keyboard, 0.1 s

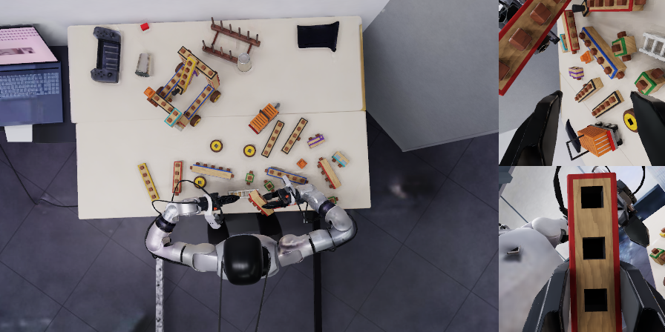R 50 1301 -70, -95 -22 -21, -30 67 68, 31. L -56 1324 -56, 86 49 14, -48 87 -8, 50. Camera 1505, 0 100 5, 100 0 0

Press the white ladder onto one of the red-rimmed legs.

R> r1 w1 x31 L> a2 f11 k6 q4
